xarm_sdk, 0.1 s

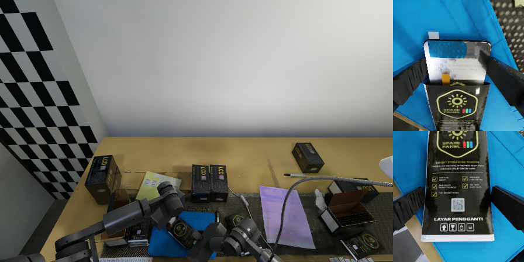R 366 1 23, 33 41 -85, 78 -62 0, 84. L 456 113 17, 0 0 -100, 78 -62 0, 71. Base. Camera 59 0 953, 75 -1 -66, 0 -100 1
right.set_servo_cartesian([365.6, 0.6, 22.7, 179.8, -32.1, 51.6])
right.set_gripper_position(746)
left.set_servo_cartesian([455.9, 113.1, 16.9, 179.7, -0.1, 51.3])
left.set_gripper_position(631)
base.move(0.0, 0.0, 0.0)

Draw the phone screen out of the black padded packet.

right.set_servo_cartesian([365.6, 0.7, 22.8, 179.8, -32.1, 51.6])
right.set_gripper_position(611)
left.set_servo_cartesian([461.9, 121.1, 16.9, 179.7, -0.1, 51.3])
left.set_gripper_position(570)
